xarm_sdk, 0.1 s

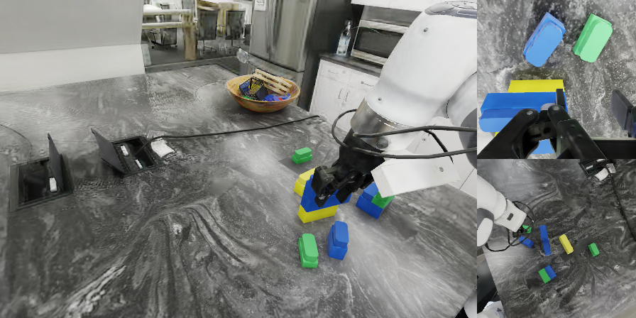R 418 151 146, 20 -7 -98, 60 80 6, 49. Camera 379 578 497, 43 -70 -57, -83 -55 5
arm.set_servo_cartesian([418.1, 151.3, 146.1, 176.3, 11.4, 142.5])
arm.set_gripper_position(476)

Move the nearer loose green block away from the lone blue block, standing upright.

arm.set_servo_cartesian([420.7, 175.5, 115.1, 178.7, 13.1, 130.0])
arm.set_gripper_position(479)
